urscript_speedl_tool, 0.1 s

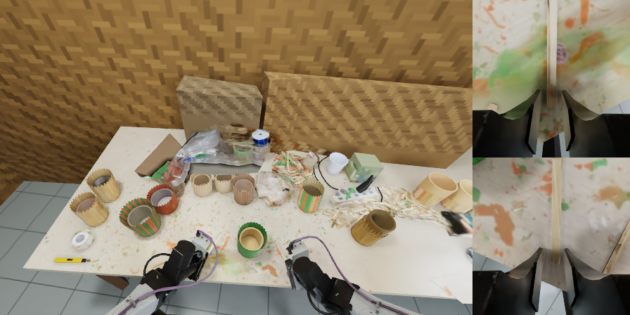R 223 852 217, -24 73 64, 93 -1 37, 26. L -124 852 248, 37 72 58, 85 0 -53, 26. Camera 870, 1 73 68, 100 -2 0

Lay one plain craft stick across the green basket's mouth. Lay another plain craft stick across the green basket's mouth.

speedl(in_tool([0.053, -0.011, -0.029, 0.08, 0.21, 0.08]), a=5) # right
rq_move(255) # right
speedl(in_tool([0.070, 0.003, -0.032, 0.00, 0.32, 0.00]), a=5) # left
rq_move(255) # left
